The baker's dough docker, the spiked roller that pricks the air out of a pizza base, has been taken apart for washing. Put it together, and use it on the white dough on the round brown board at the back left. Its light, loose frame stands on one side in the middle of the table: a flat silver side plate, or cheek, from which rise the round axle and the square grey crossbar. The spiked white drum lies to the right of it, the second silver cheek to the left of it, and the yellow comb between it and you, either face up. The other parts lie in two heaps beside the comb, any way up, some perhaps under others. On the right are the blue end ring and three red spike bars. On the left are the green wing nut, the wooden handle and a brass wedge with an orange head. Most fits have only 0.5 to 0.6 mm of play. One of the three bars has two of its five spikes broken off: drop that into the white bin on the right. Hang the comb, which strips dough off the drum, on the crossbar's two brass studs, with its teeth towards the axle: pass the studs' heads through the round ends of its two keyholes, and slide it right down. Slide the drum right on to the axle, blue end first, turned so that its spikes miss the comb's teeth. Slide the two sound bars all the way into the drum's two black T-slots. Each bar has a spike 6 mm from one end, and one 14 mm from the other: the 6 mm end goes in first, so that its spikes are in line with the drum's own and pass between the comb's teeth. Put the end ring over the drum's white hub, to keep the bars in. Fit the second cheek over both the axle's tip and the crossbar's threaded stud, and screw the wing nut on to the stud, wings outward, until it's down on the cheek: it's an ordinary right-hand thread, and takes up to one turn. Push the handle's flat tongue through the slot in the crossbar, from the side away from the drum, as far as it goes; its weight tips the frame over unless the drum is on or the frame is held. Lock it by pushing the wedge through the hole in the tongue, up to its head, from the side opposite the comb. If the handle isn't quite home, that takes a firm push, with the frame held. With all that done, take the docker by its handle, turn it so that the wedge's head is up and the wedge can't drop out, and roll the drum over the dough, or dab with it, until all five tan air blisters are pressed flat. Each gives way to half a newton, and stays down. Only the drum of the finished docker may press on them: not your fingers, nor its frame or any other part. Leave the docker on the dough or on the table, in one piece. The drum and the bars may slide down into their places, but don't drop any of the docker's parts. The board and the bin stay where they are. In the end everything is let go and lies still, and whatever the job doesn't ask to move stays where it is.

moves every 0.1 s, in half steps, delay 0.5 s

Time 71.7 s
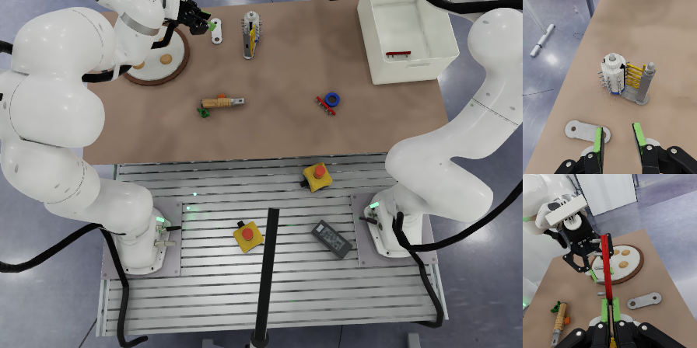C573 R488711459405531489498527596007e622666375 L455735446565570529542500409040e399638322

R504498502410524502494
R498500500410522502494
R500502502410522504494
R504502502410524504494
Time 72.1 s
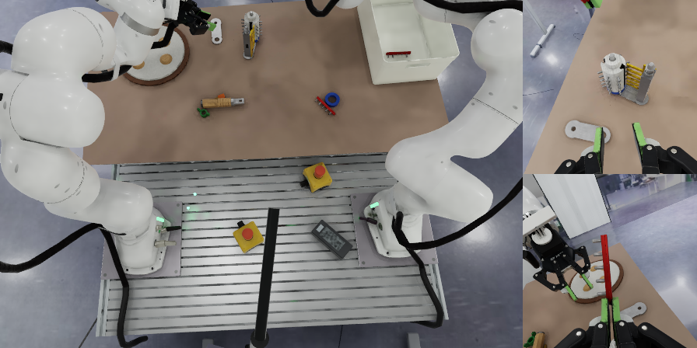C573 R485715463403524505514539591007e623668376 L455735446565570529542500409040e399638322

R504500502410524502494
R500500498410522502494
R500502500410522504494
R504504502410522504494
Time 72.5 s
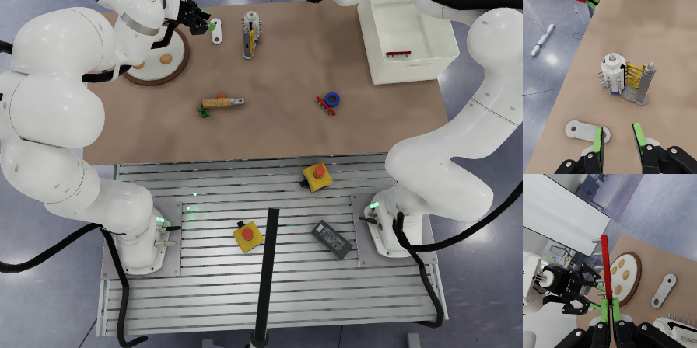C573 R485714463403524505524591533007e618663373 L455735446565570529542500409040e399638322

R504504502410522502494
R502500500410522502494
R500500500410524502494
R502502500410524504494
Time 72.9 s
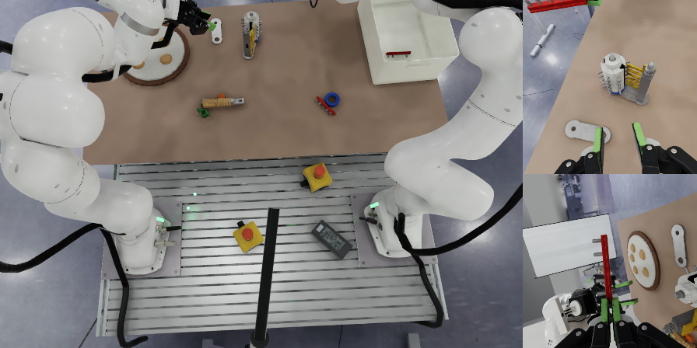C573 R485714463403524505522593471007e614659371 L455735446565570529542500409040e399638322

R504502502410524504494
R504502500410522504494
R502512500450512501494
R502522500488502497494
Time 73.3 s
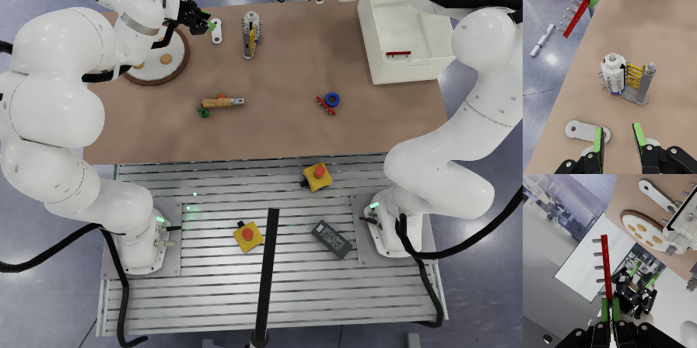C573 R485714463403524505509553416007e610656370 L455735446565570529542500409040e399638322

R504526502
R504520502
R502516502
R502518502
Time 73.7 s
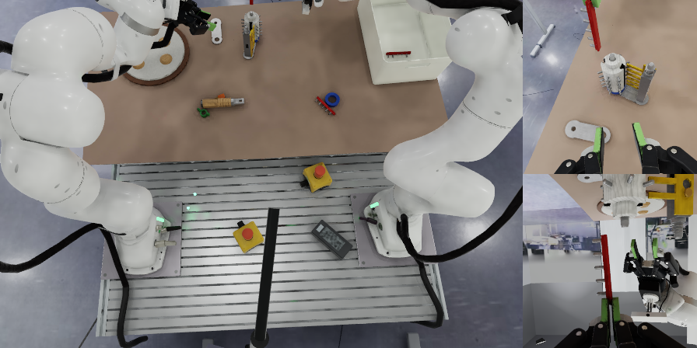C573 R485715462403524505495498400007e608655369 L455735446565570529542500409040e399638322

R502520502
R502520500
R502514500
R502508500
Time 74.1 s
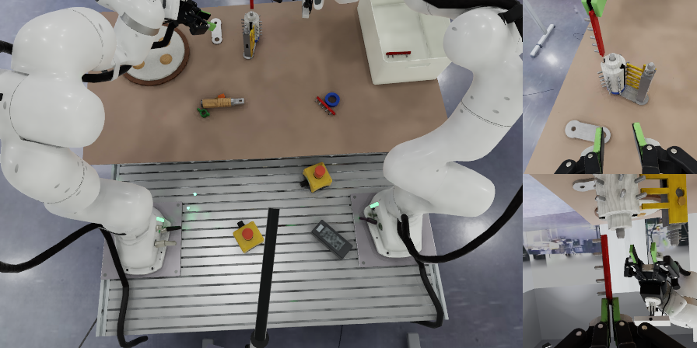C573 R485718462403524505495498400007e608656370 L455735446565570529542500409040e399638322

R502504502
R502502502
R502502502
hold
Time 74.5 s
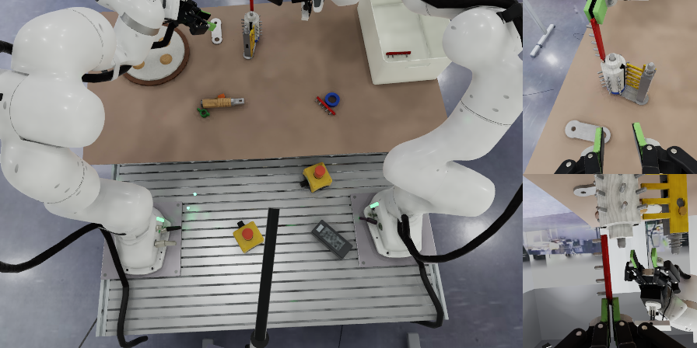C573 R485721462403524505495498400007e608657371 L455735446565570529542500409040e399638322

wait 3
R502502500502504500494
R502504500502508500494
R500502496500512500494
R500500496500512500494
R502500496502510500494
R502502498502510500494
R504502498500506500494
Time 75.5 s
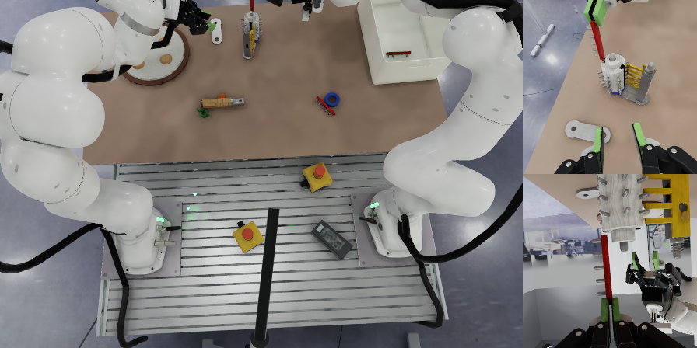C573 R485722463403525507492499400007e608657370 L455735446565570529542500409040e399638322

hold
hold
R502500500
R502502500
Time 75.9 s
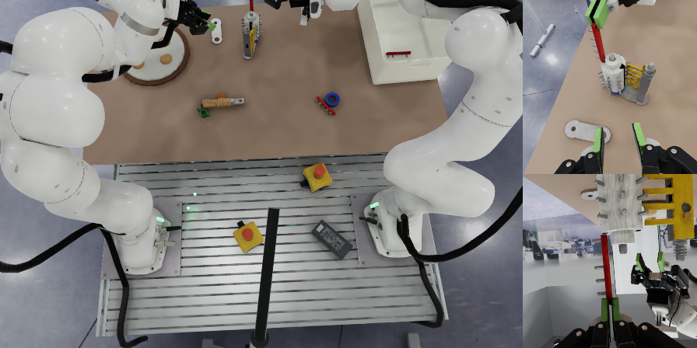C573 R485723463404525515485500401007e608656369 L455735446565570529542500409040e399638322

R502504500
R500504500
R500504500
R500506500
R500506500
R500504502
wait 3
